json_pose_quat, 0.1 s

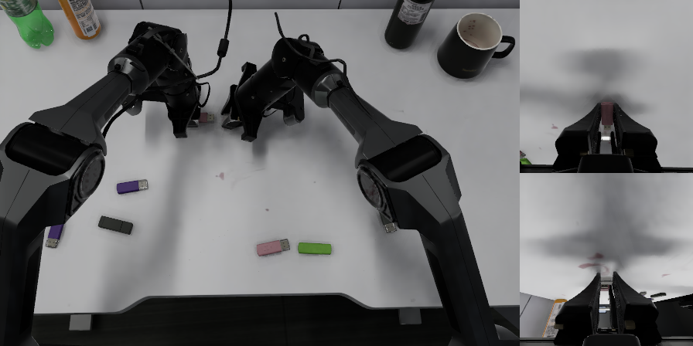R 439 36 16, -2 51 -86, -100 0 2, 18. L 442 107 16, 0 -10 -99, 100 0 0, 19. Camera 0 -1 852, 37 -2 -93, 0 -100 2
{"right": {"position": [0.439, 0.036, 0.016], "rotation": [0.182, -0.682, 0.682, 0.194], "gripper": 0.018}, "left": {"position": [0.442, 0.107, 0.016], "rotation": [0.038, 0.708, 0.705, -0.036], "gripper": 0.019}}

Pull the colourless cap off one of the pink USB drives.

{"right": {"position": [0.440, 0.027, 0.013], "rotation": [0.183, -0.679, 0.686, 0.187], "gripper": 0.007}, "left": {"position": [0.443, 0.108, 0.016], "rotation": [0.035, 0.709, 0.703, -0.033], "gripper": 0.007}}
